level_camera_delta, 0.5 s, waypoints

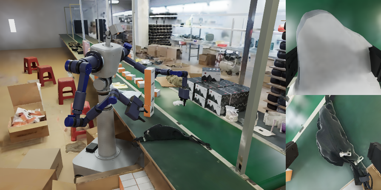R 13 652 1357, 69 70 21, -26 50 -83, 71. L 373 769 1862, -5 98 -17, 23 -15 -96, 61. Camera 1333, 0 34 94, 100 0 0

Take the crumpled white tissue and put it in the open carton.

R595464645513485465499 L495431472470446508494
